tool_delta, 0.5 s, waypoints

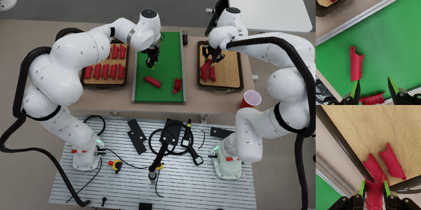R 323 969 743, -10 99 -12, 82 2 -57, 37. L -6 927 695, 10 100 -2, 36 -2 93, 57. Camera 1085, 1 91 42, 100 -1 0

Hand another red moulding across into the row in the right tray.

R557577526488497446463 L521459548504510523501
